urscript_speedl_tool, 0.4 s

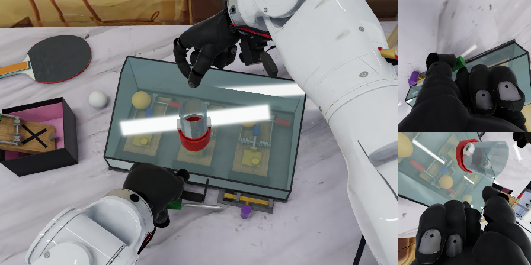R -29 522 395, -37 71 -60, 20 -57 -80, 36, tips -60 -107 191, -49 -154 203, -50 -116 104, -25 -109 113, -14 -107 107. L -80 616 196, 20 98 -2, 3 1 100, 14, tips -15 124 206, -5 135 201, -23 116 122, -2 109 119, 11 106 111. Camera 698, -3 88 48, 100 4 0

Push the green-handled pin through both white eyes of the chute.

speedl(in_tool([0.000, 0.000, 0.000, 0.00, 0.00, 0.00]), a=5) # right
rq_move(147) # right
set_thumb([0.000, 0.000, 0.000]) # right
set_index([0.000, 0.000, 0.000]) # right
set_middle([0.000, 0.000, 0.000]) # right
set_ring([0.000, 0.000, 0.000]) # right
set_little([0.000, 0.000, 0.000]) # right
speedl(in_tool([0.089, 0.095, -0.068, -0.03, -0.05, -0.10]), a=5) # left
rq_move(255) # left
set_thumb([0.000, 0.000, 0.000]) # left
set_index([0.000, 0.000, 0.000]) # left
set_middle([0.000, 0.000, 0.000]) # left
set_ring([0.000, 0.000, 0.000]) # left
set_little([0.000, 0.000, 0.000]) # left
